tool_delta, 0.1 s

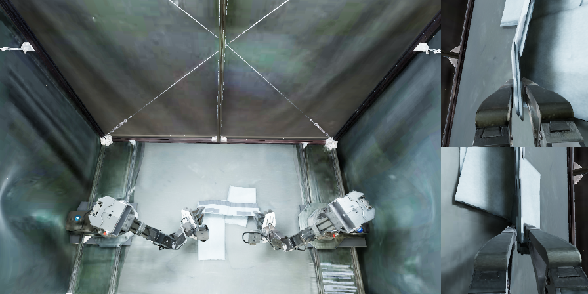R 179 1194 264, -49 55 67, 1 -77 64, 6. L -55 1202 284, 57 43 70, 20 75 -63, 5. Camera 1247, 2 89 45, 100 -2 0

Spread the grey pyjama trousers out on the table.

R500500500500500500531 L500499500501500501532
